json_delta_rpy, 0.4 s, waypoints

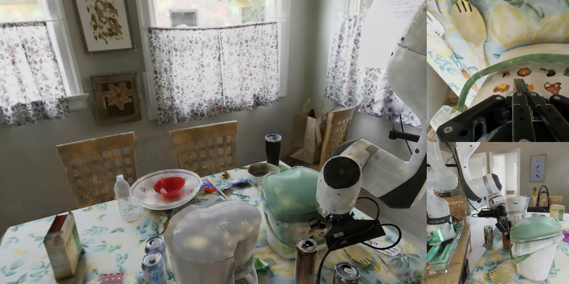R 368 -162 147, 18 -53 -83, 69 67 -27, 0. Camera 169 551 710, 62 -69 -37, -76 -65 -7

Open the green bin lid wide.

{"arm": {"position": {"x": -4.2, "y": 2.8, "z": 41.8}, "rotation": {"roll": -0.2, "pitch": 0.1, "yaw": 0.2}}}
